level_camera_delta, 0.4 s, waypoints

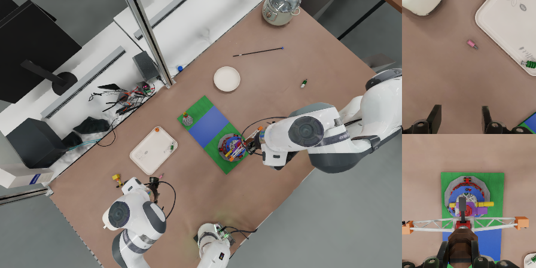R 223 706 62, -3 100 3, -72 0 -69, 26. L -217 837 -158, 4 100 1, 0 -1 100, 45. Camera 1181, 0 99 14, 100 0 0

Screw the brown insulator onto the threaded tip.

R502515501499500499474 L500500500500500500501
